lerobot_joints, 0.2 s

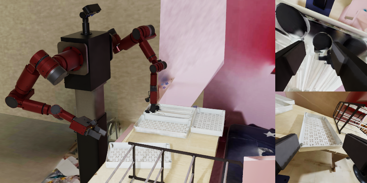R joints 52 -93 77 117 -51 -14 -154, 287 -426 104, 93 0 -36, 11 -95 28, 78. L joints -34 113 80 -80 -6 -41 -38, 394 140 39, 0 0 -100, -31 95 0, 46. Camera 938 -1681 851, -32 88 -34, 94 34 0
{"right_j1.pos": 51.6, "right_j2.pos": -92.7, "right_j3.pos": 76.9, "right_j4.pos": 117.0, "right_j5.pos": -50.8, "right_j6.pos": -14.4, "right_j7.pos": -154.4, "right_grip.pos": 100, "left_j1.pos": -33.7, "left_j2.pos": 112.6, "left_j3.pos": 80.3, "left_j4.pos": -79.8, "left_j5.pos": -5.9, "left_j6.pos": -41.2, "left_j7.pos": -38.0, "left_grip.pos": 59}

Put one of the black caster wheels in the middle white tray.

{"right_j1.pos": 51.6, "right_j2.pos": -92.7, "right_j3.pos": 76.9, "right_j4.pos": 117.0, "right_j5.pos": -50.8, "right_j6.pos": -14.4, "right_j7.pos": -154.4, "right_grip.pos": 100, "left_j1.pos": -33.2, "left_j2.pos": 112.7, "left_j3.pos": 80.4, "left_j4.pos": -79.6, "left_j5.pos": -5.9, "left_j6.pos": -40.9, "left_j7.pos": -38.0, "left_grip.pos": 57}
